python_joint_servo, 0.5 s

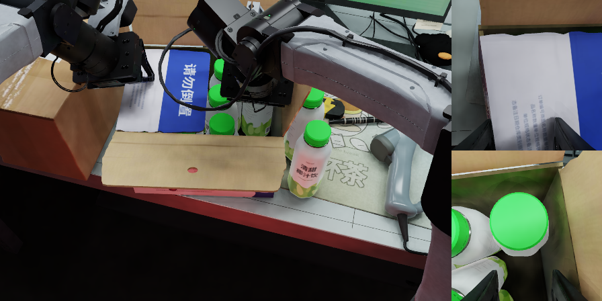R joints 41 106 94 -59 26 49, 367 -92 178, 52 -13 -84, -23 -97 1, 39. L joints -23 102 92 -52 13 -18, 392 105 190, 34 -38 -86, -20 -92 33, 44. Camera -121 -6 751, 54 -3 -84, -6 -100 0
right.servo_j([0.708, 1.847, 1.649, -1.026, 0.455, 0.861])
right.gripper.move(0.039)
left.servo_j([-0.397, 1.787, 1.614, -0.904, 0.222, -0.311])
left.gripper.move(0.044)

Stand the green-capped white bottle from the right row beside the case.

right.servo_j([0.649, 1.931, 1.752, -1.020, 0.432, 0.798])
right.gripper.move(0.051)
left.servo_j([-0.411, 1.820, 1.576, -0.913, 0.220, -0.311])
left.gripper.move(0.041)
